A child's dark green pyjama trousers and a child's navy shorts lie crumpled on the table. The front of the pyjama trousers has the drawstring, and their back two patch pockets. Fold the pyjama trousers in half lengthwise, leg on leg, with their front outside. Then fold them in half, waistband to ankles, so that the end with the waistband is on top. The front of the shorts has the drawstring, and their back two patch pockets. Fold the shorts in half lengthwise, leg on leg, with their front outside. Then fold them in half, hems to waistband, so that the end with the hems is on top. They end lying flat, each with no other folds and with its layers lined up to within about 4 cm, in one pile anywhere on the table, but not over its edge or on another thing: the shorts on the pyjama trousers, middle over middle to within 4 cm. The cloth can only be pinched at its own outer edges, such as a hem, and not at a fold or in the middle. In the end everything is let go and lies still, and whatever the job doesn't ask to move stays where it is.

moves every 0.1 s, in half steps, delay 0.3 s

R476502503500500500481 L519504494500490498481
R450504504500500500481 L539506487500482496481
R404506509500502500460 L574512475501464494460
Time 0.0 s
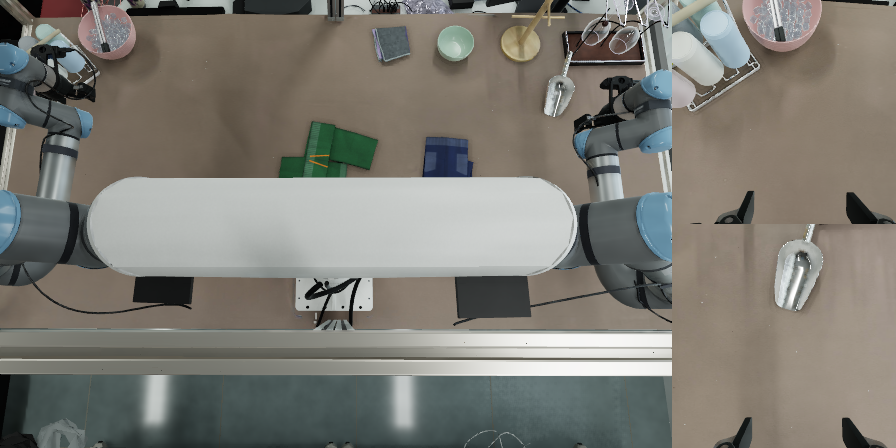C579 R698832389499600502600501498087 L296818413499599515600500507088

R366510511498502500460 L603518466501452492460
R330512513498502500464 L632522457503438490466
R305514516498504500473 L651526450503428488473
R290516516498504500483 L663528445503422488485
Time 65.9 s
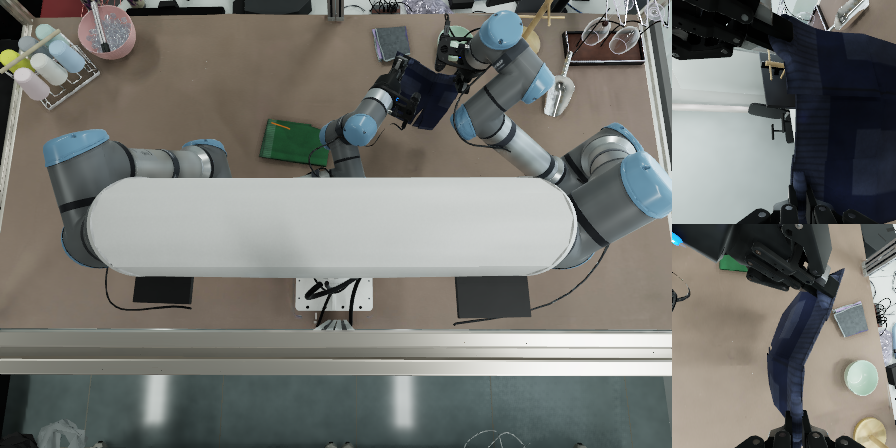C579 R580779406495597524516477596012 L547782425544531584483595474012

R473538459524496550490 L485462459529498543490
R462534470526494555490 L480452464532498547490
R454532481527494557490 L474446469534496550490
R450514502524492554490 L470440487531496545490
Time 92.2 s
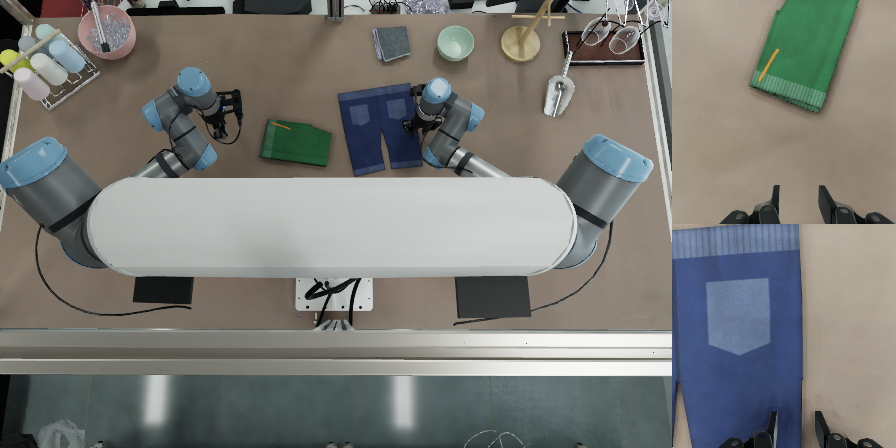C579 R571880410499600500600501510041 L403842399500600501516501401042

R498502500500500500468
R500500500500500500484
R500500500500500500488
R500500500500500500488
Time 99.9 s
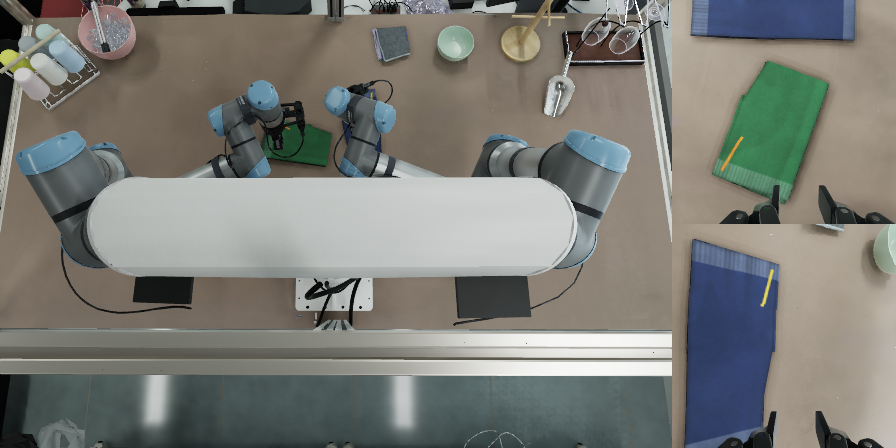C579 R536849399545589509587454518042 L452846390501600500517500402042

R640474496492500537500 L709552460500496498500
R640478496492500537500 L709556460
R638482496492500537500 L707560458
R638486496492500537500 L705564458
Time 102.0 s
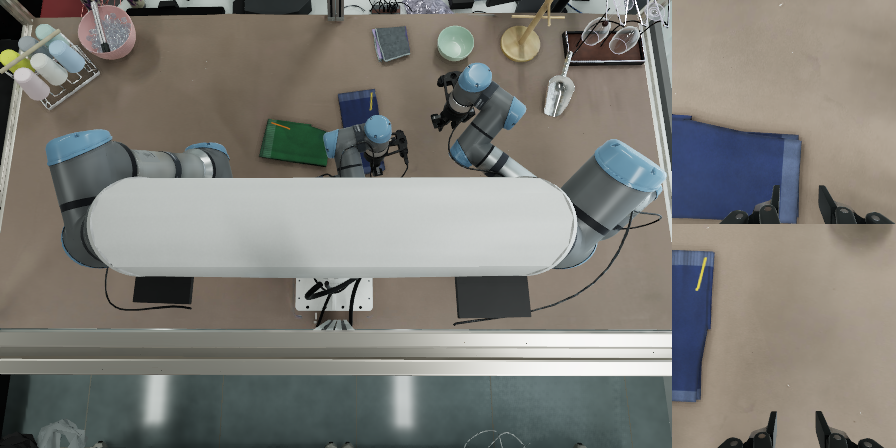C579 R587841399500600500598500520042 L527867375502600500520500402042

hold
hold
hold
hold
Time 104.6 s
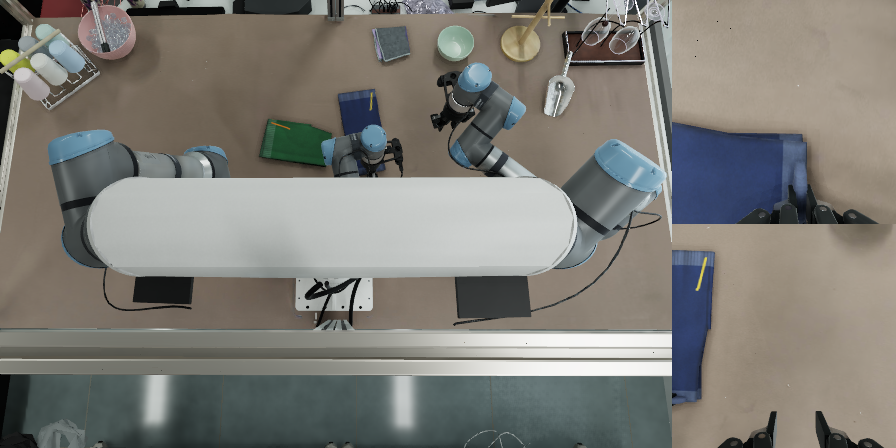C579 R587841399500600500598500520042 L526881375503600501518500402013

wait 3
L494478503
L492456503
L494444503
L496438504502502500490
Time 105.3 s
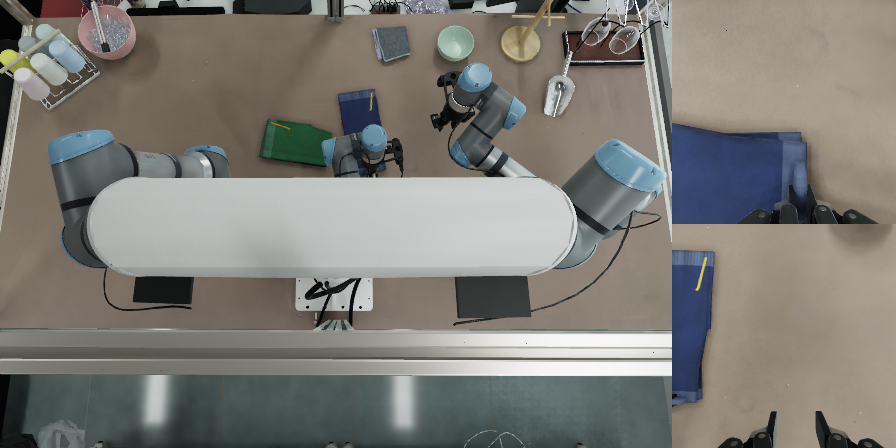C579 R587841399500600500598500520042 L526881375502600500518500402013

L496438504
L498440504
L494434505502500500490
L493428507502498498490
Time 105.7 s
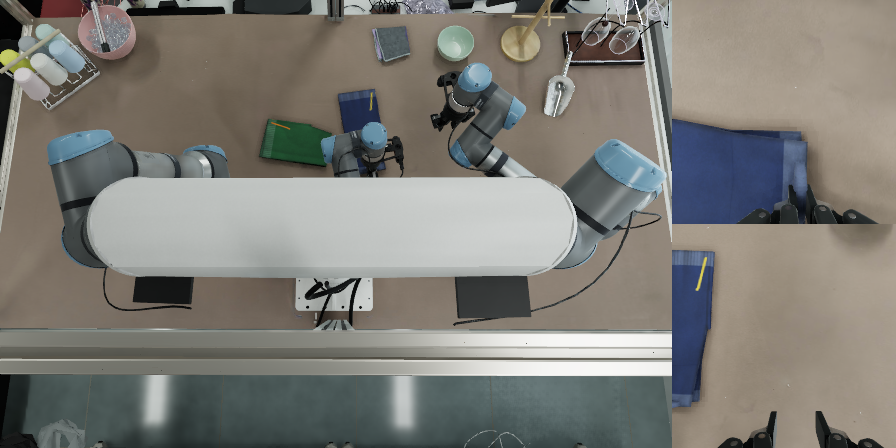C579 R587841399500600500598500520042 L526875375502600500518500402012

L483414510502496498490
L473402511502494498490
L456388517500488500490
L438378521500482500490
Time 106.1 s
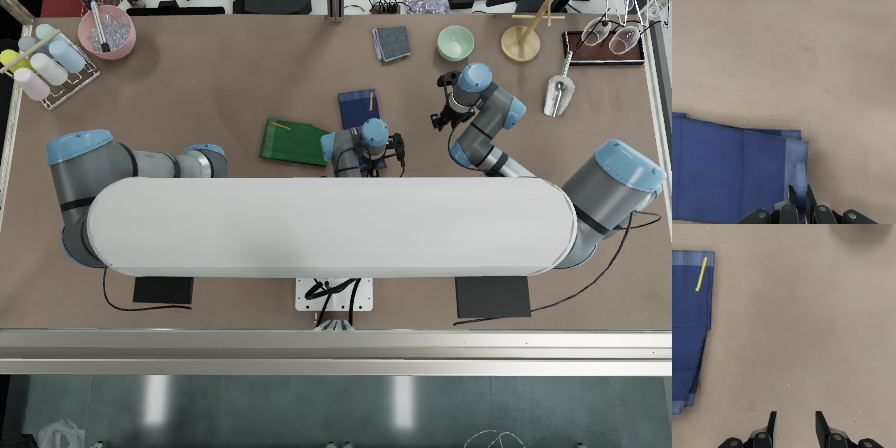C579 R587841399500600500598500520042 L525868375502600501517501402012

L413370528500474500490
L391366535502468500490
L366362542502460500490
L344360548502452500490
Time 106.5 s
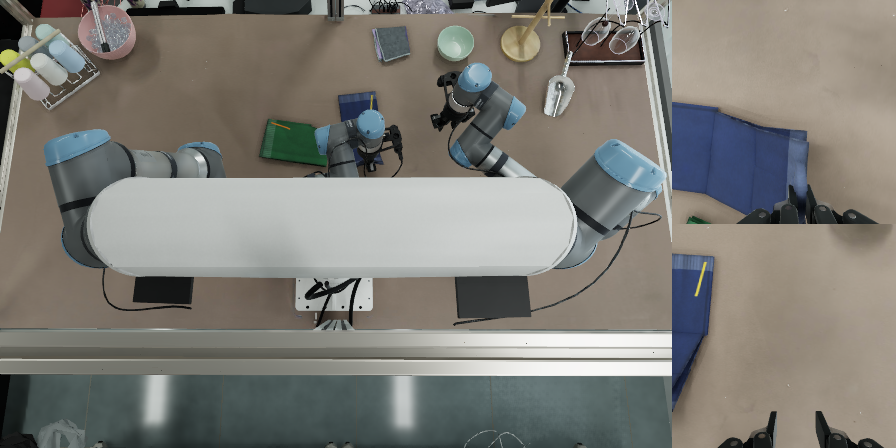C579 R587841399500600500598500520042 L521856376502600501522501402012

L321358555502444500490
L303358559502438500490
L288358563502434500490
L278360566500428500490
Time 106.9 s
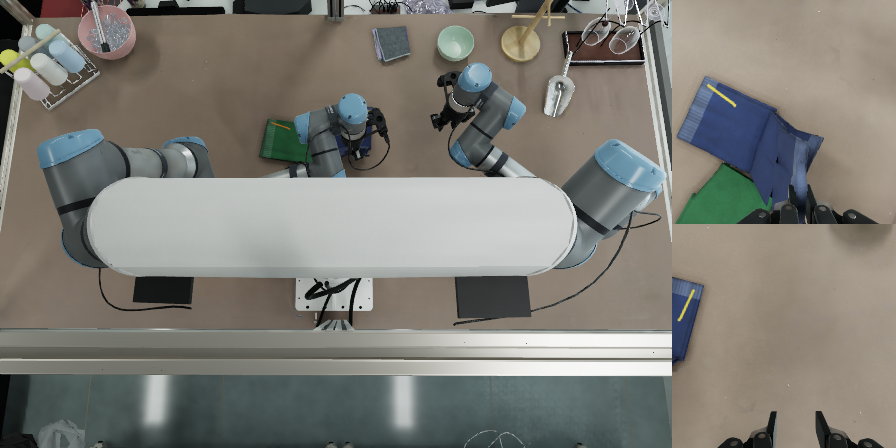C579 R587841399500600500598500520042 L506840381502600502537502407012

L270362567500426500490
L268366567500424500490
L270370565502422500490
L276374564502422500490
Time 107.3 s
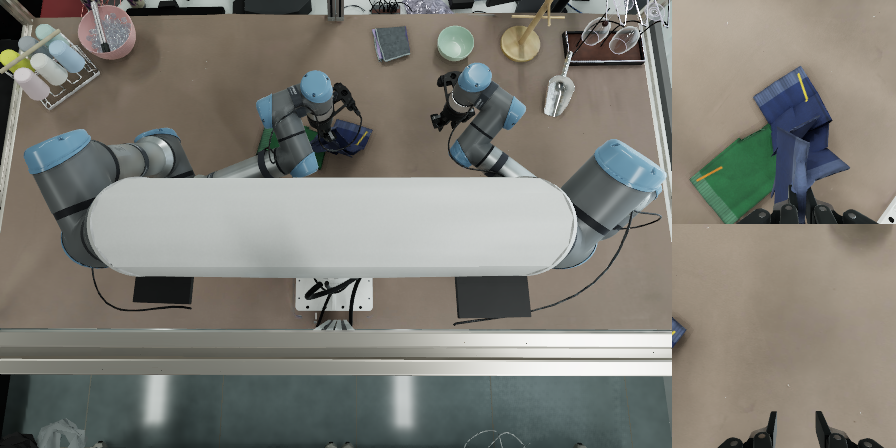C579 R587841399500600500598500520042 L482823389500600503560502420012

L287382559502426500490
L299388555502432498490
L320396549500438498490
L338402545500444498490
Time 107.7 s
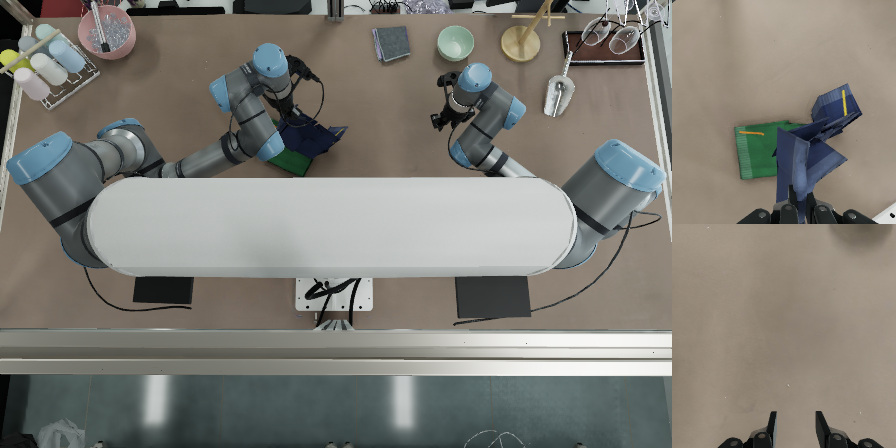C579 R587841399500600500598500520042 L454808397499600503582503443012

L363412536500452500490
L385420531500458500490
L410432524500468500490
L430442518502474500490
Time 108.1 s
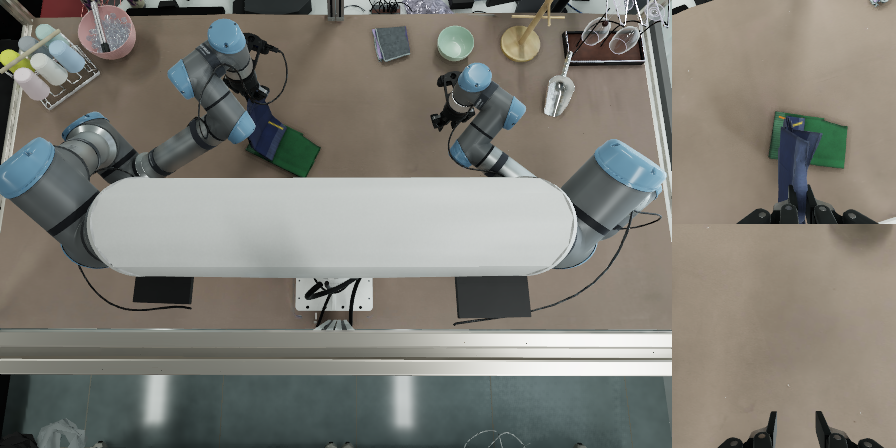C579 R587841399500600500598500520042 L432795403498600503594503467012

L453456511502482500490
L469466508502488500490
L482478504500492498490
L490484501
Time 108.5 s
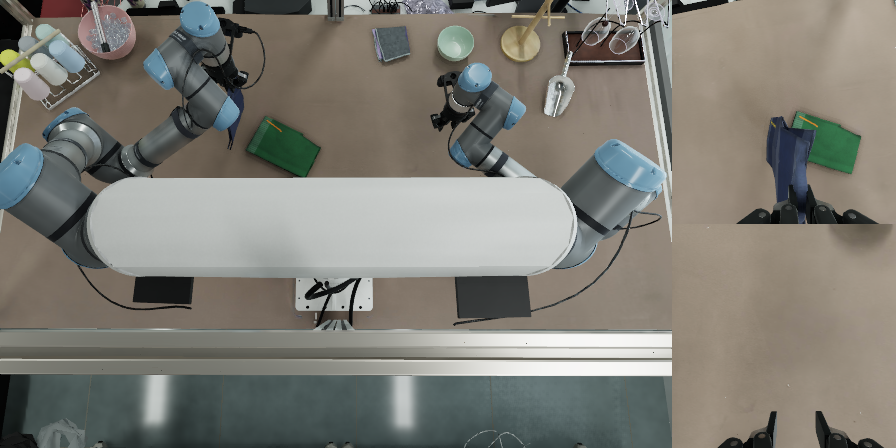C579 R587841399500600500598500520042 L420787406497600503598503482012

L496490500
L498492500
L500494500
L500494500
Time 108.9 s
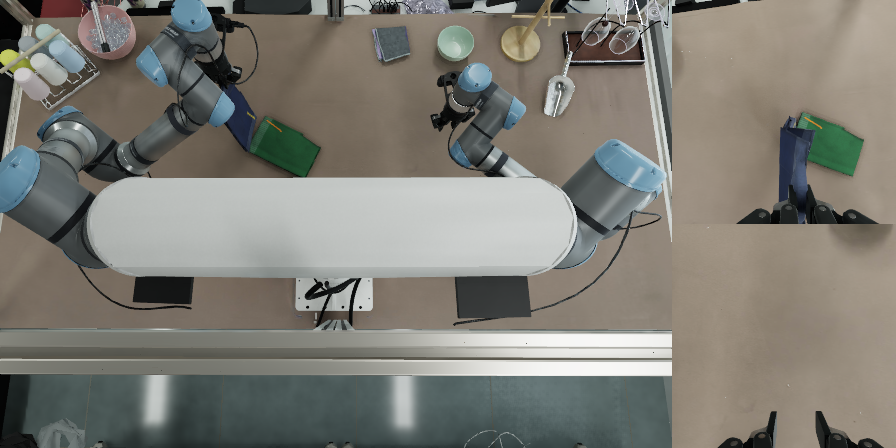C579 R587841399500600500598500520042 L417785407497600503599503486012

L500496500
hold
hold
hold
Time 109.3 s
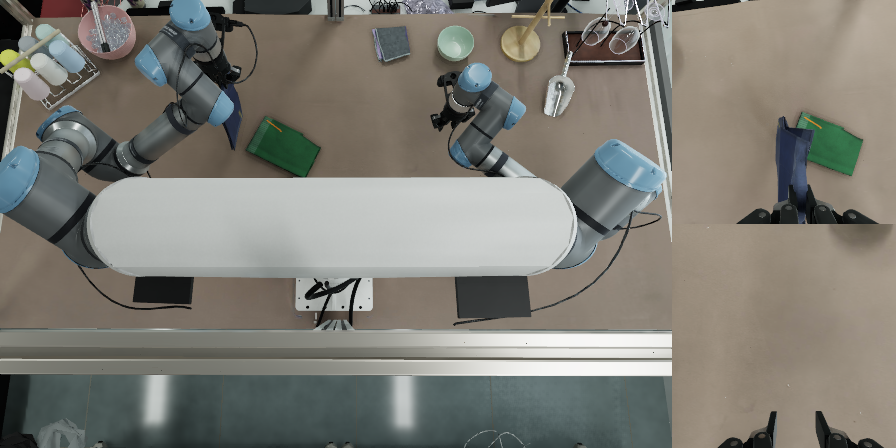C579 R587841399500600500598500520042 L417784407498600502599503486012

L538520496502502502490
L573540490
L611566485
L637586480
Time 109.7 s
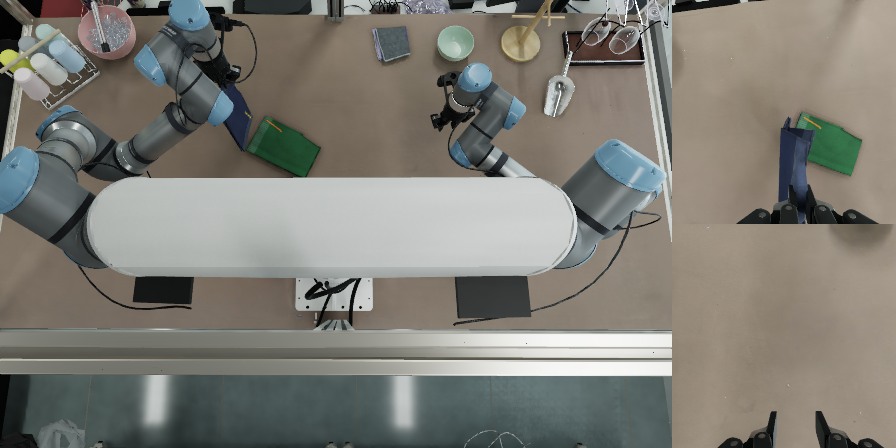C579 R587841399500600500598500520042 L417784407498600503599502486012

L645594479
L646598477
L636594478
L626590479500498498490
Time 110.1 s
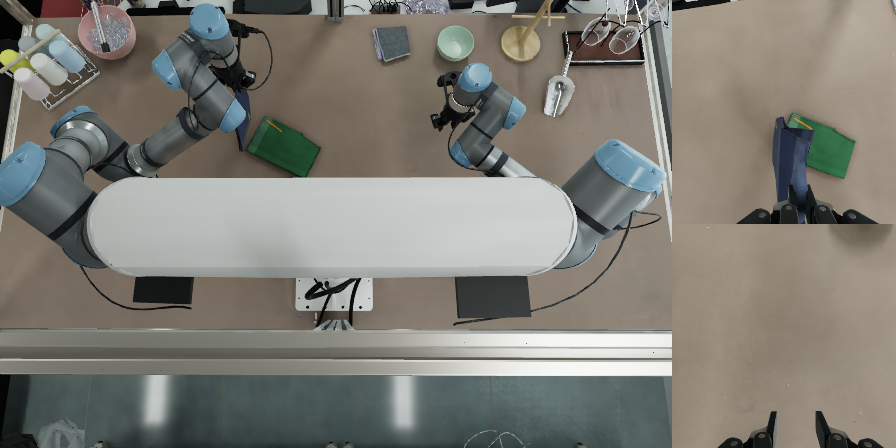C579 R587841399500600500598500520042 L428790406498600504599503485012

L623584480
L621580482
L634578479
L648578477
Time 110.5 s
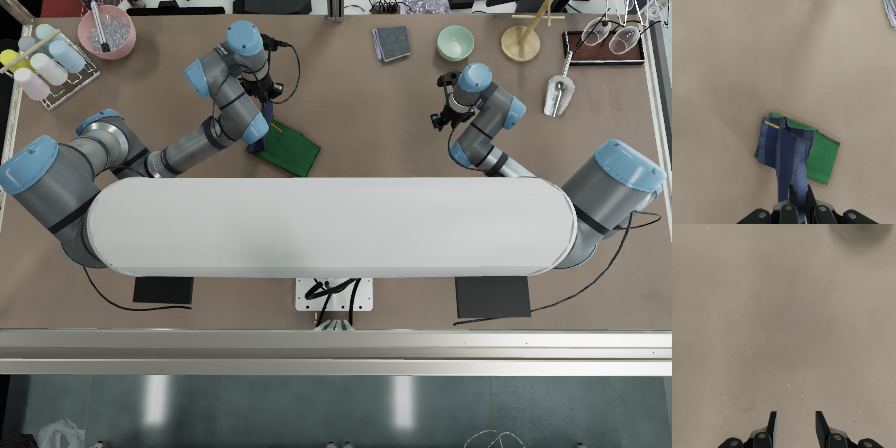C579 R587841399500600500598500520042 L445801403498600504599503485012

L662588475
L672596474
L668616475
L664632473500500498490
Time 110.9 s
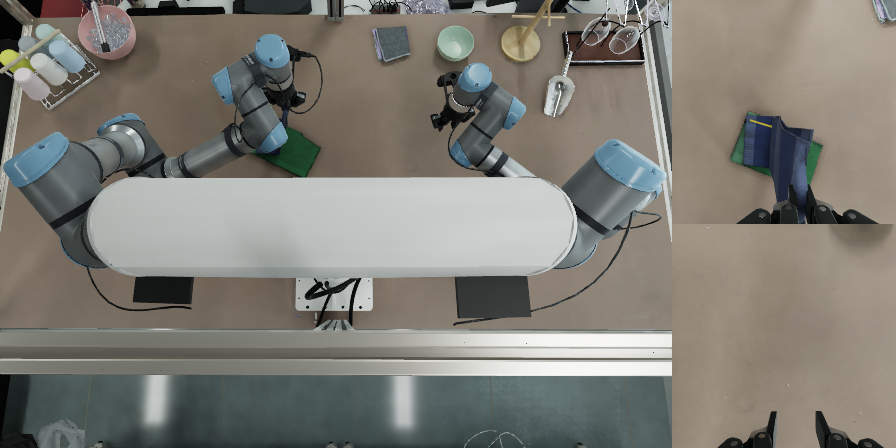C579 R587841399500600500598500520042 L461810401498600504599502486012

L658646474
L654656474
L650658475
L648656475
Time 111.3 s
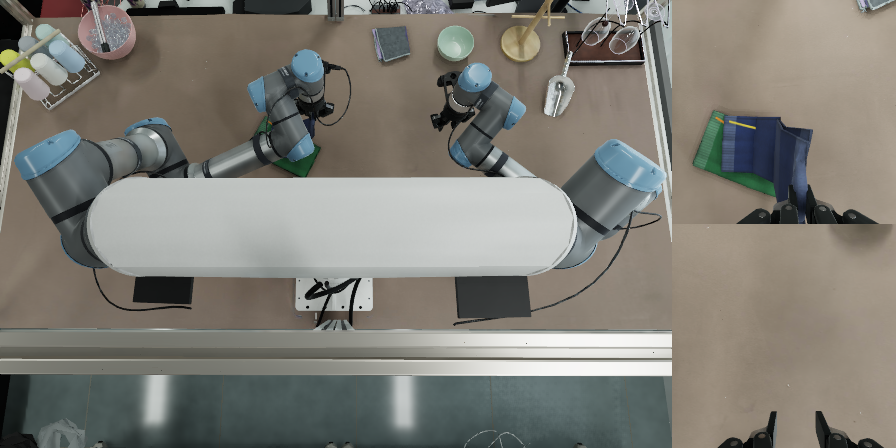C579 R587841399500600500598500520042 L481822399499600504599502486012

L638656476
L628658477
L610650479
L594644481
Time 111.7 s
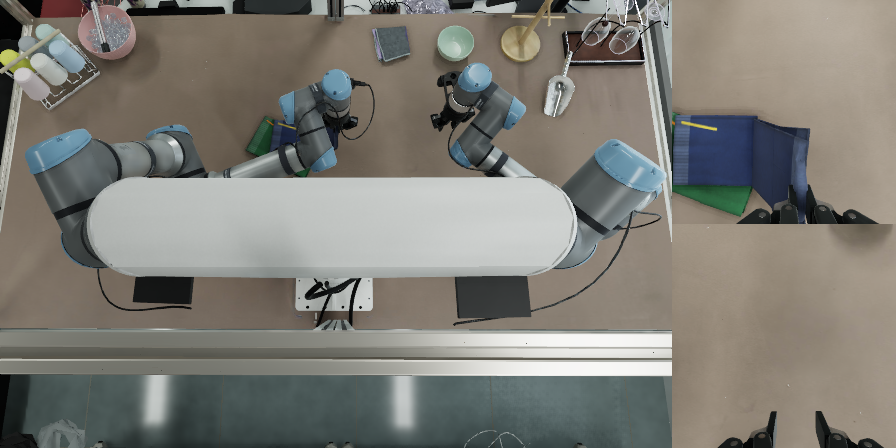C579 R587841399500600500598500520042 L499841396500600504599501486012

L579630483
L569618486
L555600488
L543586489
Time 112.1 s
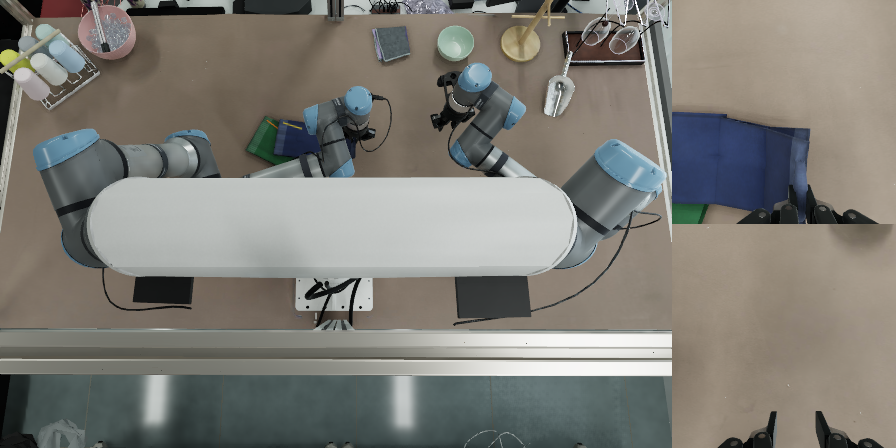C579 R587841399500600500598500520042 L513858394500600504599501486012

L529560491
L517540492
L509524495
L506514495
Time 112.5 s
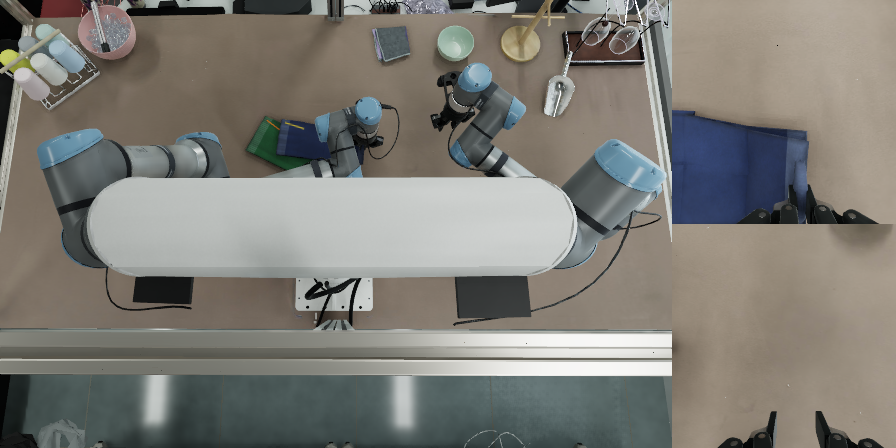C579 R587841399500600500598500520042 L520870393500600504599501486012

L504508496
L502506496
L500504496
hold
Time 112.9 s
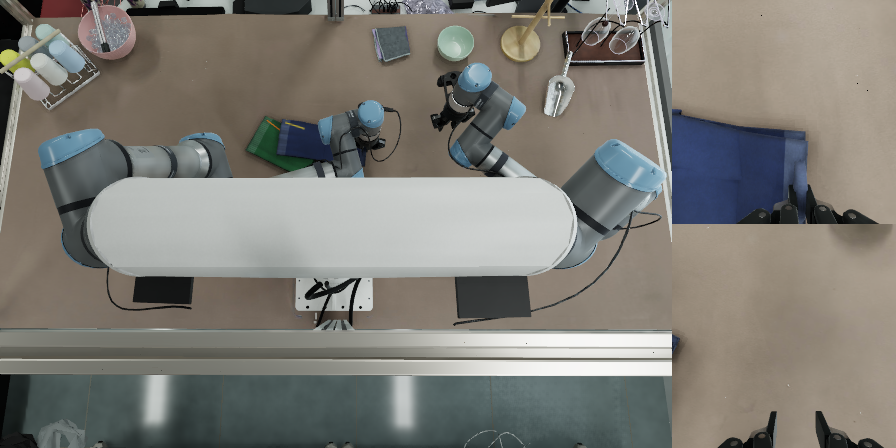C579 R587841399500600500598500520042 L521874393500600504599501486012

hold
hold
hold
hold
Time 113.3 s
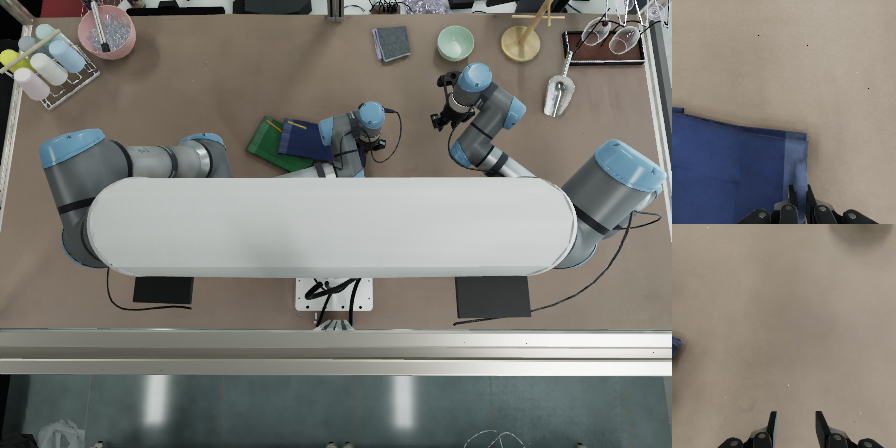C579 R587841399500600500598500520042 L522875392499600504599501486012

hold
hold
hold
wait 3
L500478502
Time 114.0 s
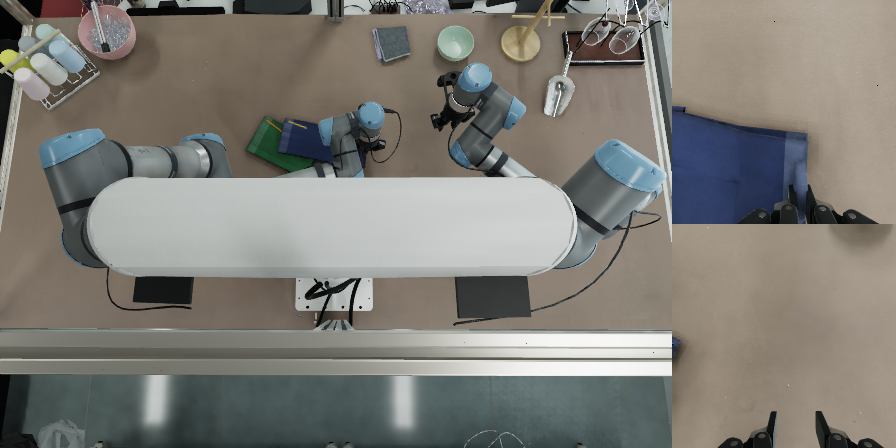C579 R587841399500600500598500520042 L522875392499600504599501486012

L498456502
L500446502
L500442502
L502444502
L502446500
L498440500
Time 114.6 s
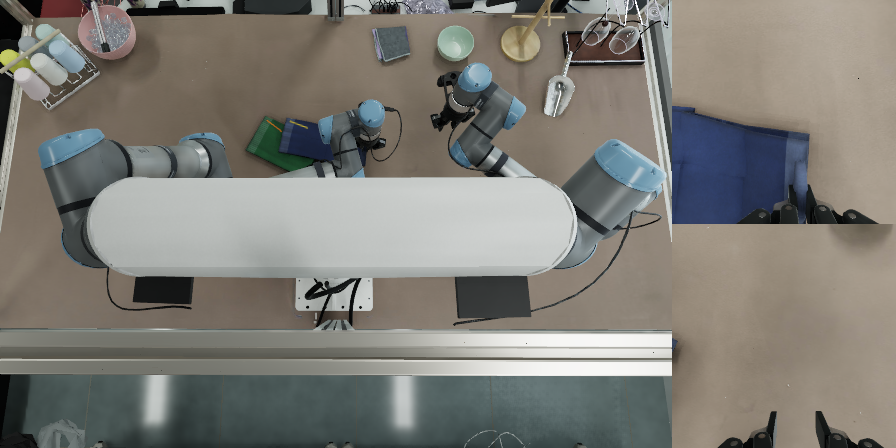C579 R587841399500600500598500520042 L521871392499600504599501486012

L496432502
L486418504500502498490
L479408506
L457396511498504498490
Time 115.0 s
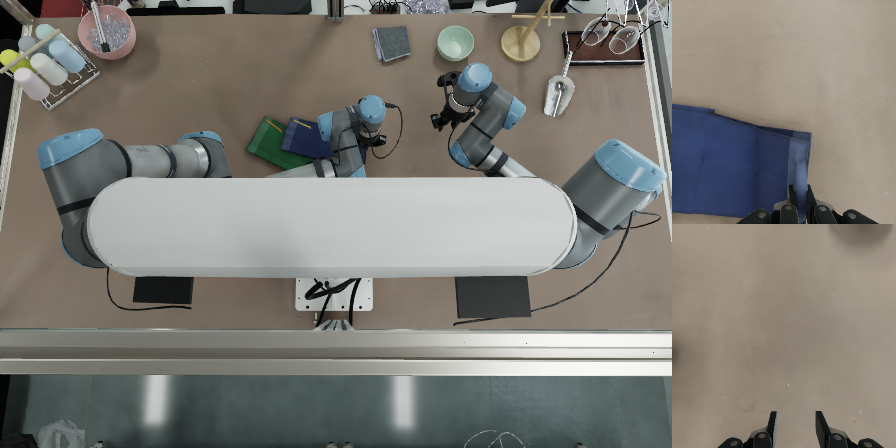C579 R587841399500600500598500520042 L521864393499600504599501486012

L437390515
L410382520498506500490
L388378525500508500490
L361376532500510500490
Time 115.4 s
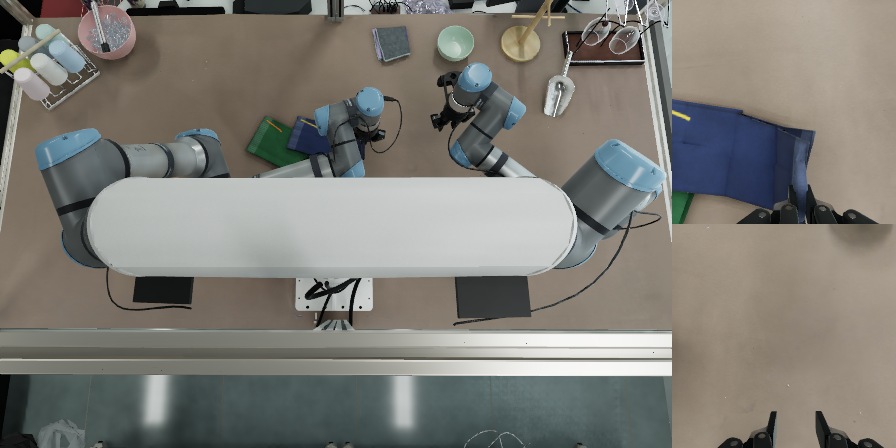C579 R587841399500600500598500520042 L519854393500600503599501485012

L339372537500512500490
L316372541500514500490
L298370545500516500490
L280372547500516500490
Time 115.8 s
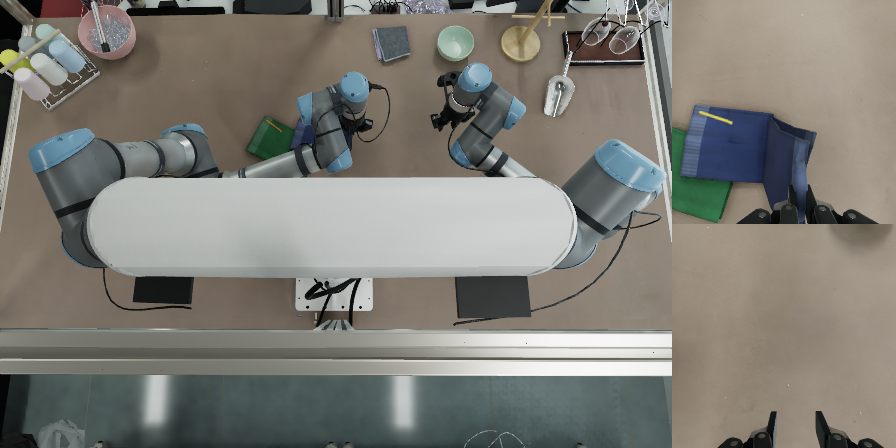C579 R587841399500600500598500520042 L506839396500600503598501482012

L268372549500518500490
L260376550500518500490
L258378550500518500490
L262382549500520500490
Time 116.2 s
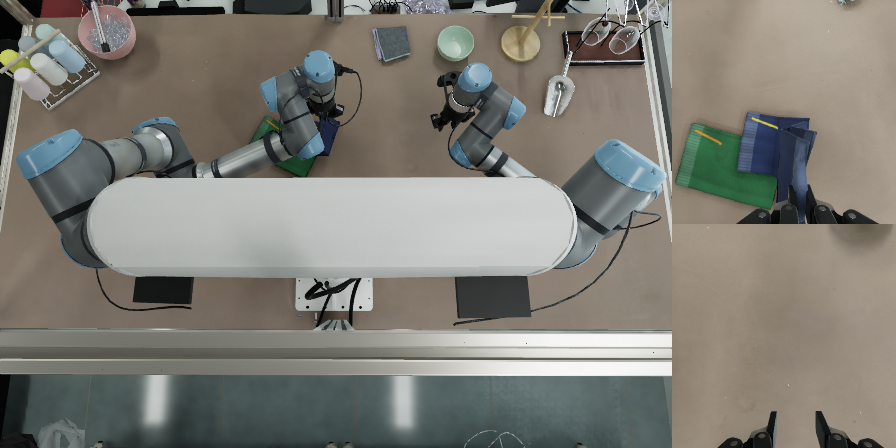C579 R587841399500600500598500520042 L483824402500600503597501476012

L266386549500520500490
L280394545500518500490
L291398542500518500490
L313406538500516500490
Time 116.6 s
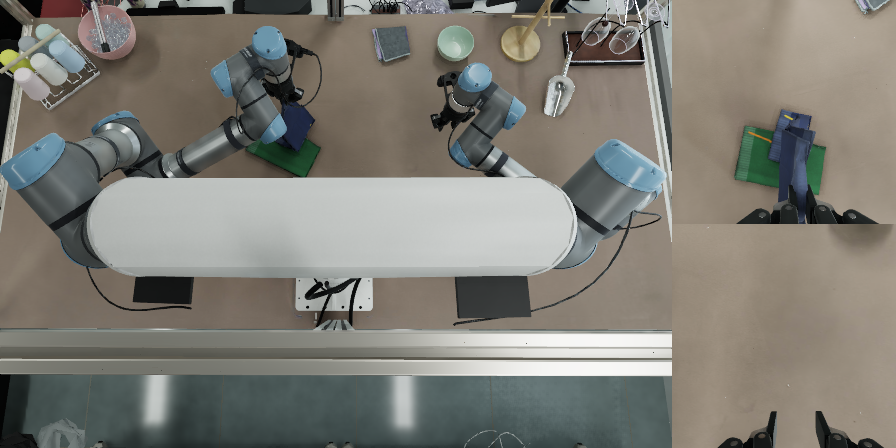C579 R587841399500600500598500520042 L454809409500600503595501469012

L333412533500514500490
L360422528500512500490
L382430524500510500490
L408442519500508500490
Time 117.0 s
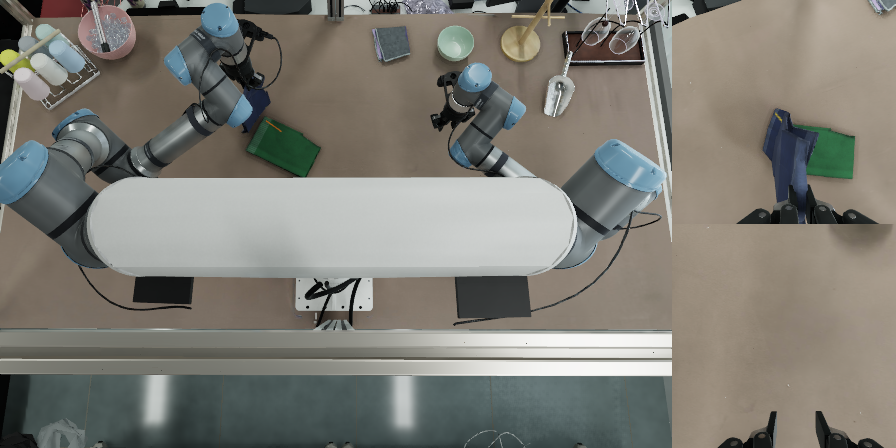C579 R587841399500600500598500520042 L428797414500600503592501462012

L427450514
L451462510
L468472506
L484482504
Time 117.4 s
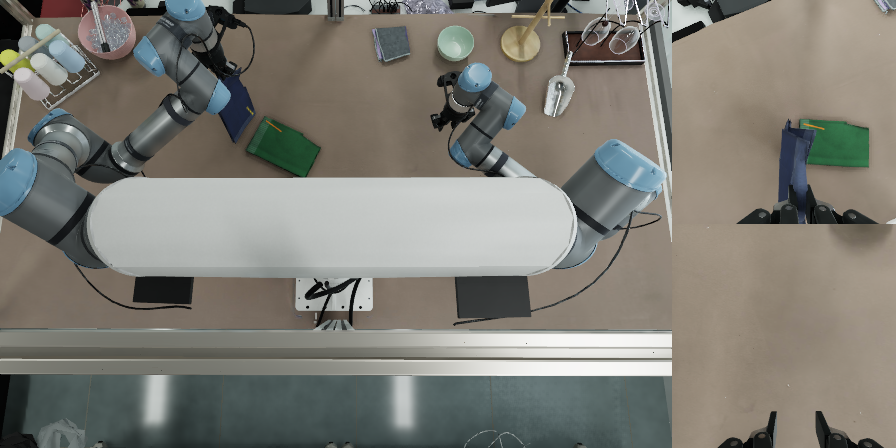C579 R587841399500600500598500520042 L413789417500600502591501458012

L492488501
L498494500
L500496500
L502496502
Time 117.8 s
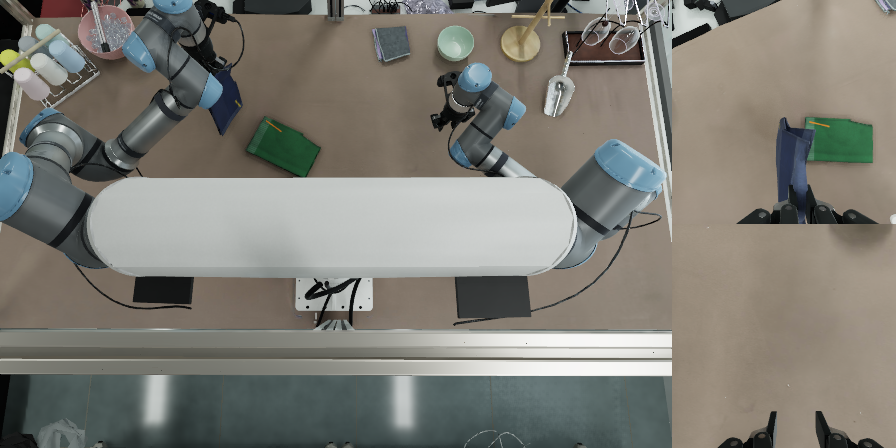C579 R587841399500600500598500520042 L408785418500600502590501457012

L502496502
hold
hold
hold
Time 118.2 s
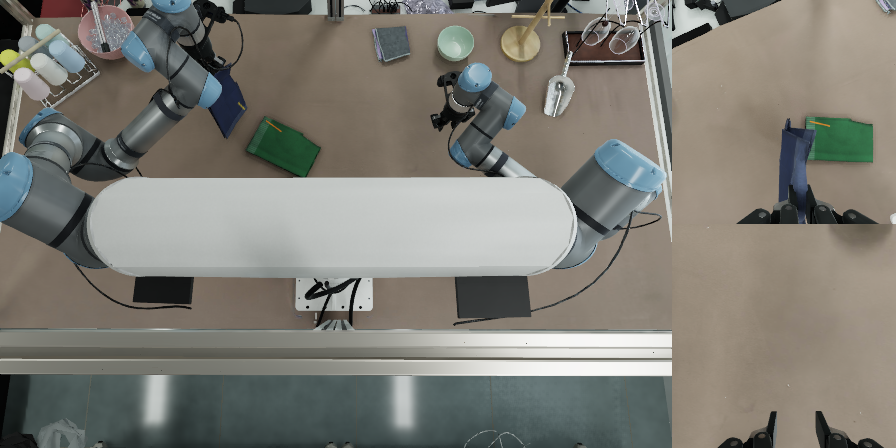C579 R587841399500600500598500520042 L408785418500600502590501457012

hold
hold
hold
hold
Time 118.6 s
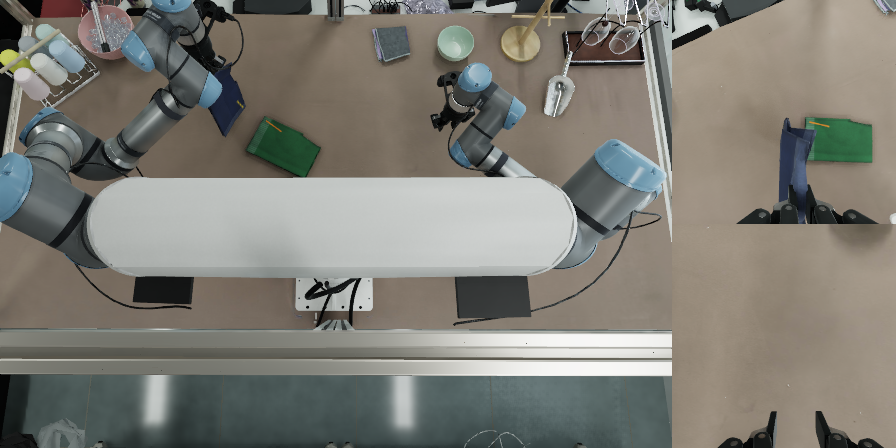C579 R587841399500600500598500520042 L408784418500600503590501456012

hold
hold
hold
hold
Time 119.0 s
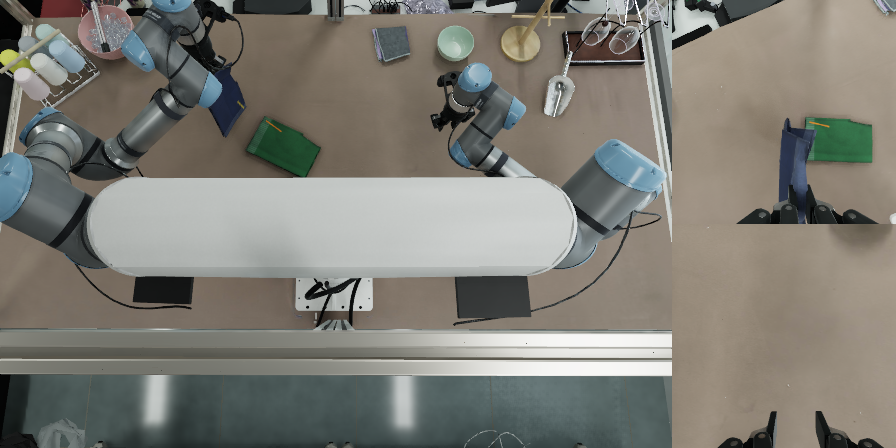C579 R587841399500600500598500520042 L408784418500600503590501456012

hold
hold
hold
hold
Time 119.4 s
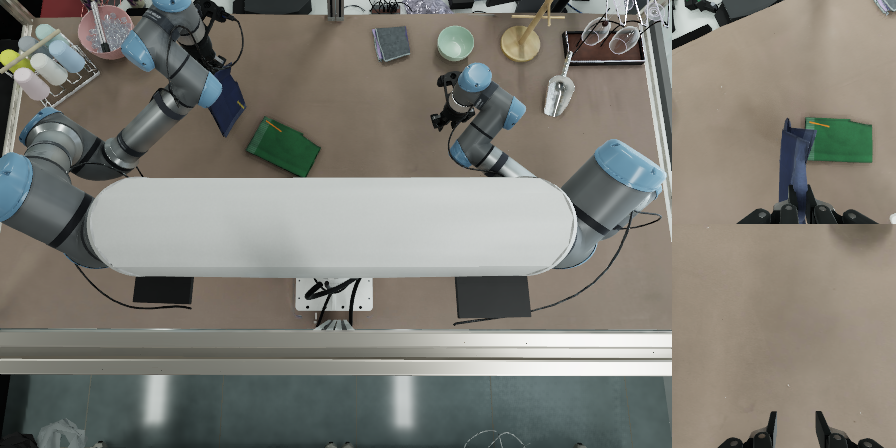C579 R587841399500600500598500520042 L408784418500600503590501456012

hold
hold
hold
hold
hold
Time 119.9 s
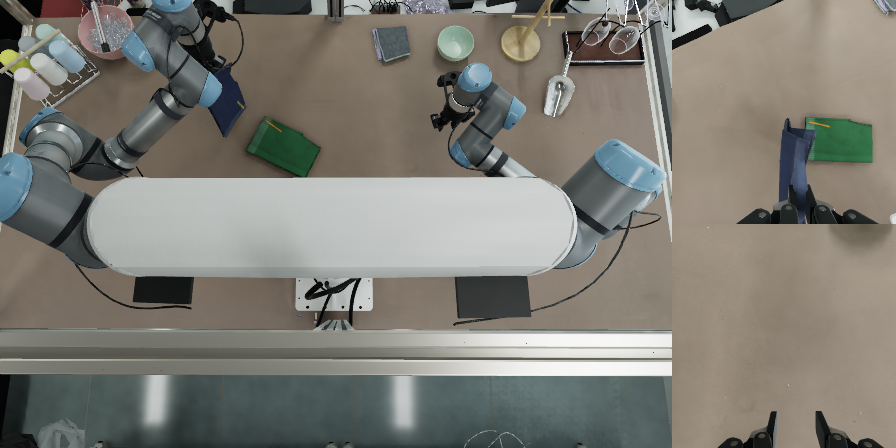C579 R587841399500600500598500520042 L408784418500600502590501456012

hold
hold
hold
hold
L534518482
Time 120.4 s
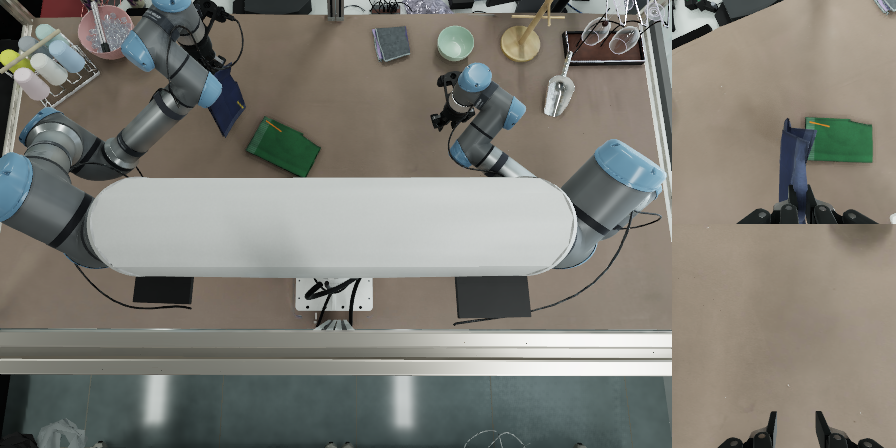C579 R587841399500600500598500520042 L408784418500600502590501456012

L568538464502502502490
L603562446
L625580435
L633588432
L633590434
L626586437
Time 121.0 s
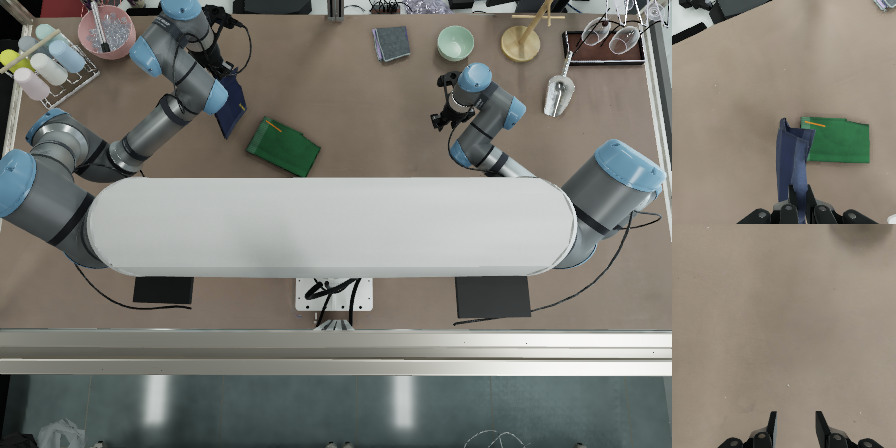C579 R587841399500600500598500520042 L414788415500600503590502456012

L616582442
L612578445
L610576445
L622574440498500498490
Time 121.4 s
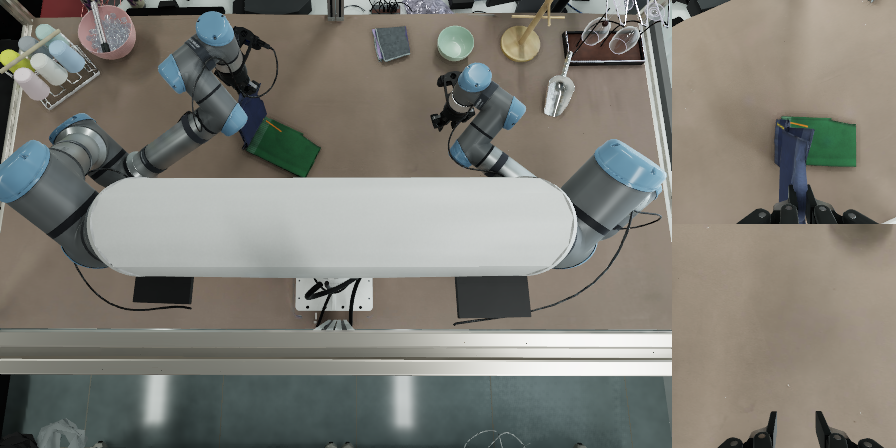C579 R587841399500600500598500520042 L430799407499600503590502456012

L635574434
L647584427
L656592424
L654610424
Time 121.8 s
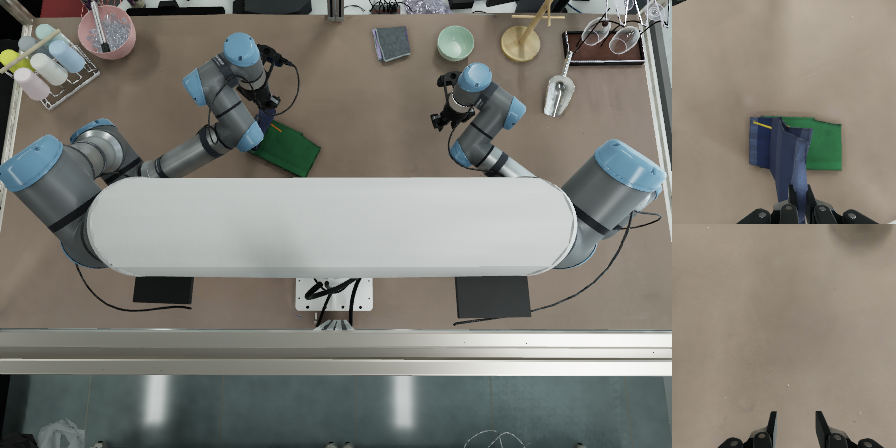C579 R587841399500600500598500520042 L443808400499600503590502456012

L651626426
L645642427
L641652429
L637654430
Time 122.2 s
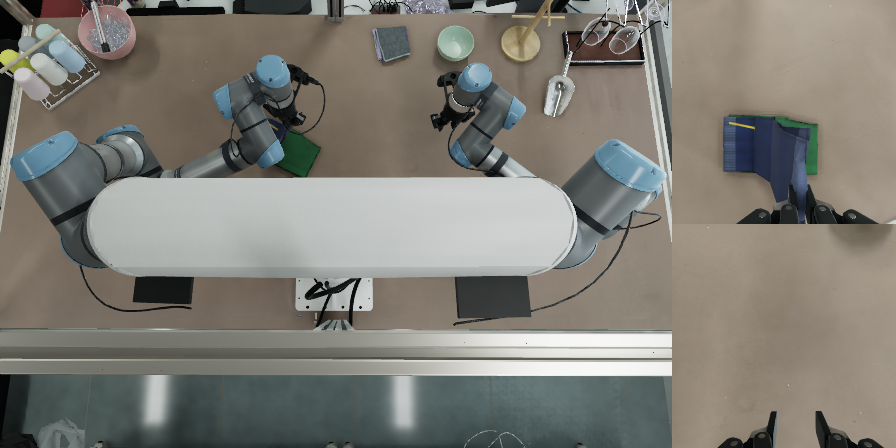C579 R587841399500600500598500520042 L461819392500600503590501456012

L635652432
L627652435
L620652440
L603644446
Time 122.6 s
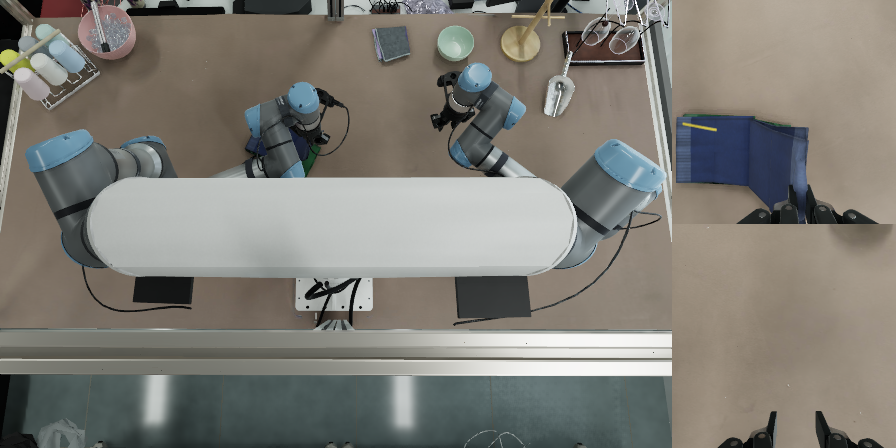C579 R587841399500600500598500520042 L478837384500600502590501456012

L589638454
L574624461
L565614466
L551596474
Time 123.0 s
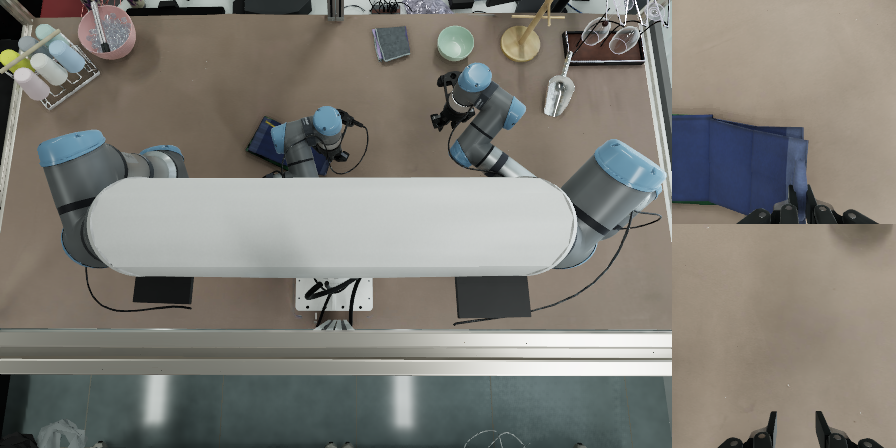C579 R587841399500600500598500520042 L492855377500600502590501456012

L542580479500500498490
L528556485
L519536490
L511520495
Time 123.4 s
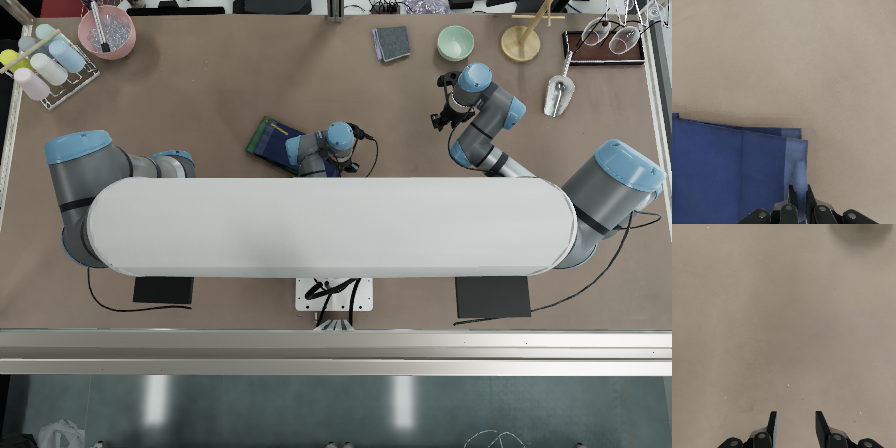C579 R587841399500600500598500520042 L500869373500600502590501456012

L506510497
L504504498
hold
hold
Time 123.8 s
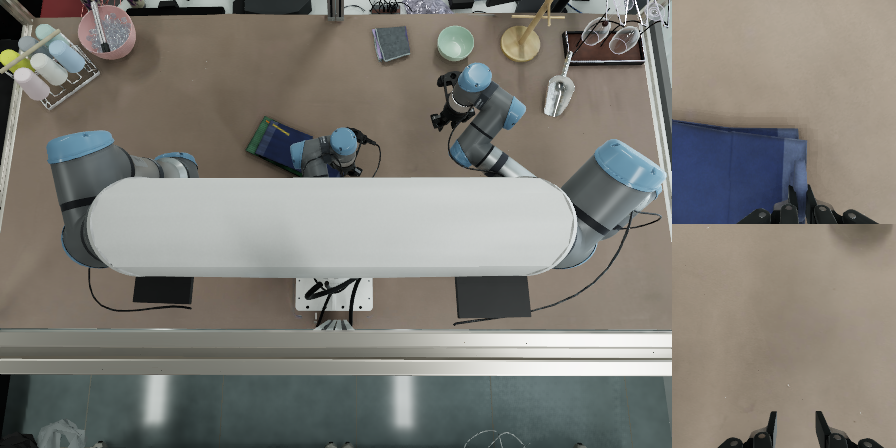C579 R587841399500600500598500520042 L502874371501600502590500456012

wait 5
L500514500
L500528500
L500526500500500500530
L500522500500500500530
L500514500500500500530
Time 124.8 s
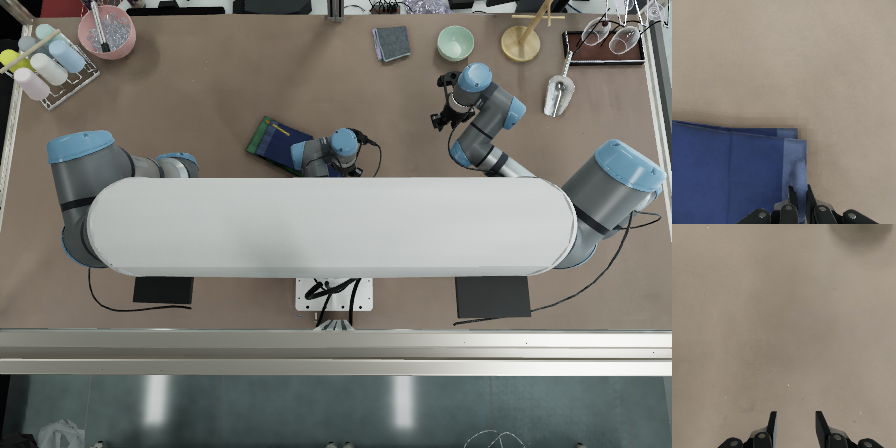C579 R587841399500600500598500520042 L503875371501600502590500456012

L498508500500500500530
L498504500500500500523
L498502500500500500509
hold
